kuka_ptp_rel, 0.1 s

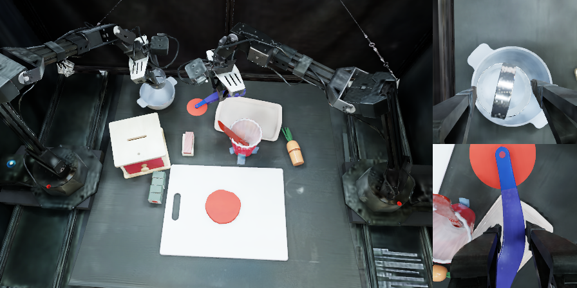R joints -30 32 -34 12 85 -58, 224 18 182, -13 20 -97, 88 48 -2, 24. L joints 63 4 22 -27 51 73, 329 224 120, 6 -42 -91, -100 -8 -2, 55. Camera -310 3 958, 43 2 -90, 5 -100 1

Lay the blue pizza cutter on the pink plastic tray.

R: PTP_REL {A1 -1.04, A2 -1.27, A3 4.09, A4 0.33, A5 -2.73, A6 -1.22}
R: GRIP(0.0)
L: GRIP(14.0)
